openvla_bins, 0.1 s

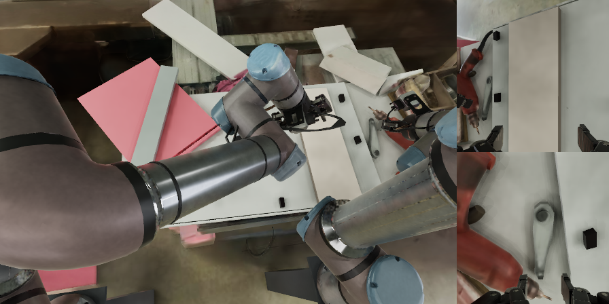R 514 -80 836, 0 -9 100, -99 -14 -2, 43. L 229 -81 752, 51 31 80, -85 29 43, 87. Camera 772, 7 -43 -90

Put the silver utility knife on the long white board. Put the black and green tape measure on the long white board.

128 128 128 128 128 128 125 121 129 128 132 131 136 254
